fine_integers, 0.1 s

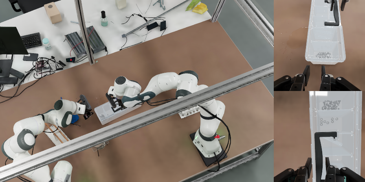R 425 -44 136, -1 4 -100, 99 10 0, 33. L 465 179 154, 6 -56 -83, -99 -11 0, 26. Camera -693 316 2366, 46 -20 -86, -40 -92 0
42538,-4428,13570,-20852,-23114,-346,3268,46454,17859,15406,19972,-17886,6113,2622

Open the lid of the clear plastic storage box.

42531,-4459,12320,-20860,-23133,-366,3200,46447,17889,15405,19983,-17886,6119,2613
